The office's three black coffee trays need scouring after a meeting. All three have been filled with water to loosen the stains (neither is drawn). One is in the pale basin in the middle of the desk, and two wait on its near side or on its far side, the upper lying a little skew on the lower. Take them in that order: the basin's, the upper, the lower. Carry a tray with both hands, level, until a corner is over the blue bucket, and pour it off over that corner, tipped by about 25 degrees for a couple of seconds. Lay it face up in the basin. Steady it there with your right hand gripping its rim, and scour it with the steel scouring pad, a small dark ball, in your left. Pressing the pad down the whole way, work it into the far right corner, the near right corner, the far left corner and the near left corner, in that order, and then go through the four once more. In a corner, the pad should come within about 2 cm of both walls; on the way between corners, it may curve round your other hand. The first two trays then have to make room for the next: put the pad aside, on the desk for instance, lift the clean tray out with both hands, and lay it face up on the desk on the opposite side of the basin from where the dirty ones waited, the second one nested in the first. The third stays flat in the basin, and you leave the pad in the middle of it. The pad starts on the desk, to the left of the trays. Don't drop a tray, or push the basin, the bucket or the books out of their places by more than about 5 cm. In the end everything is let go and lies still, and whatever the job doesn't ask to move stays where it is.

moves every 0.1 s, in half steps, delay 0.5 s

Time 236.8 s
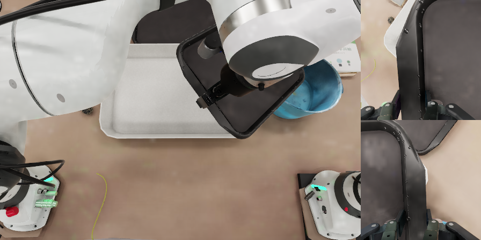C574 R587668365459591500570531565037e635550263 L520639302461592502571529565038e435578269

R473512496503502472490 L445584502502500474490
R474512494501502471490 L444590501500502473490
R473514491502504470490 L442594505501504471490
R471514490502504470490 L442594505501506471490
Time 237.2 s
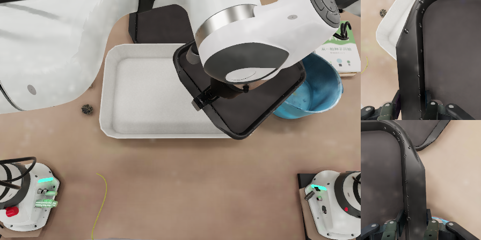C574 R588669365466594499572527565037e634550264 L518644302468595501572524565038e428570269

R476510490500504478490 L452570503502504479490
R471508486499506479490 L445562508501508480490
R471506481499510479490 L438558512500512482490
R478502480498510481490 L446548514499512484490
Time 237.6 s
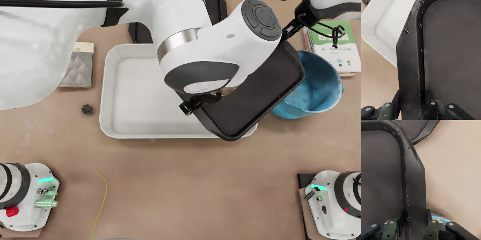C574 R586671365481598499576516564037e631551265 L513657303482598501576513564038e416560266

R474498476497514487490 L435530519499516488490
R468494471497518492490 L425512525500520496490
R469492467498520495490 L423502529501522498490
R467490463498522495490 L420498532501524498490
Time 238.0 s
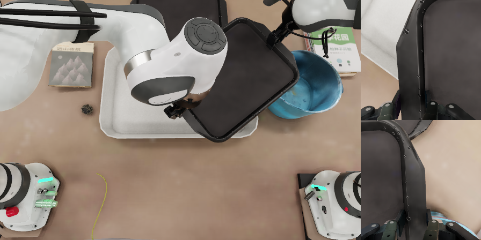C574 R582674365492600500579506561037e628552267 L506669304494600501578504562038e408555264

R467490459498524495490 L418498535501526498490
R466490456497526496490 L417498537501528498490
R478490463497518496490 L443498525501522498490
R480490459497520496490 L444496528501522498490
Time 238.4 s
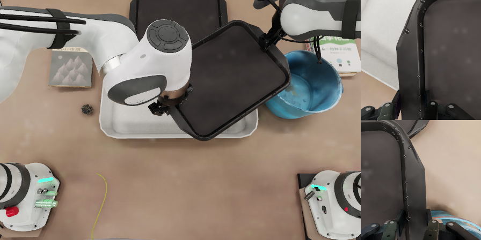C574 R577675363497600500584502555037e626552268 L496674309500600500583500556038e401553263

R478490454497522496490 L442498532502526501490
R474490449497526496490 L433498541502530501490
R468492439497530496490 L426498546502534501490
R466492434497532496490 L424500549502536501490
